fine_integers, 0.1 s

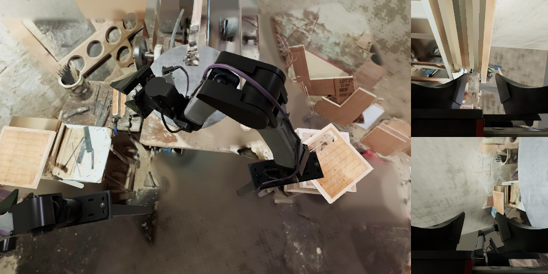R 310 126 64, 69 67 -28, -25 -14 -96, 81. L 118 626 -226, 99 1 -13, 13 1 99, 72. Camera -64 -56 702, 29 -6 -96, -18 -98 0
30960,12638,6387,-17049,7987,-4957,8079,11828,62562,-22623,12851,13201,11469,7186

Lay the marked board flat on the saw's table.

32028,12907,8175,-16228,7762,-5319,7972,11814,63094,-22135,12978,13122,11555,7096
